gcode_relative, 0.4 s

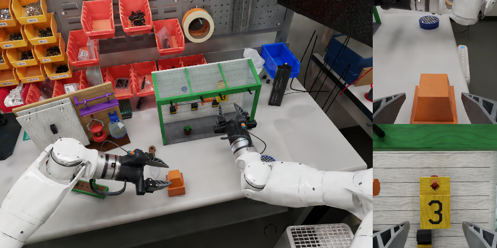R 659 -171 132, 99 10 11, 10 -99 -1, 51. L 427 61 89, 8 -85 -52, -100 -9 0, 54. Camera -8 10 774, 69 -3 -73, -8 -100 -3

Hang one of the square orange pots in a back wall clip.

T1 G91 G1 X0.0 Y0.0 Z0.0 A0.0 B0.0 C0.0 S52.0
T2 G91 G1 X0.8 Y-9.6 Z-6.2 A-0.5 B-0.2 C-0.1 S54.6
